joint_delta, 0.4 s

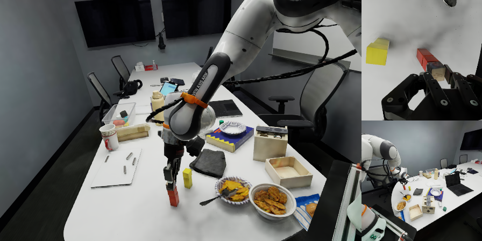R joints -10 39 28 -118 -2 155 -16, 555 222 109, -5 28 -96, -45 85 27, 31. Camera 109 562 630, 66 -62 -43, -72 -69 -10

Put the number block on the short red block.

R501503498501499503500523
